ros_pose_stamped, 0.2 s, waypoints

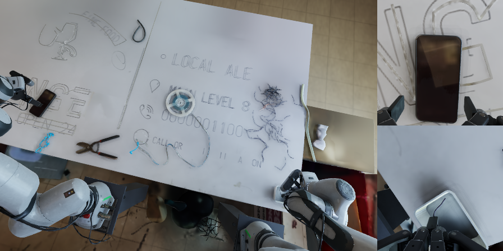R 216 -507 64, -18 9 -98, 80 -56 -20, 3. L 405 929 53, 0 0 -100, -25 -97 0, 89. Camera 210 -17 1076, 24 6 -97, 23 -97 0
right_pose: {position: {x: 0.2162, y: -0.5067, z: 0.0643}, orientation: {x: -0.882, y: -0.461, z: 0.061, w: 0.084}}
right_gripper: {position: 0.0031}
left_pose: {position: {x: 0.4046, y: 0.9291, z: 0.0526}, orientation: {x: -0.992, y: 0.125, z: 0.002, w: 0.001}}
left_gripper: {position: 0.0892}

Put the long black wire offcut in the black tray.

right_pose: {position: {x: 0.2146, y: -0.5089, z: 0.0654}, orientation: {x: -0.880, y: -0.462, z: 0.062, w: 0.086}}
right_gripper: {position: 0.0000}
left_gripper: {position: 0.0887}
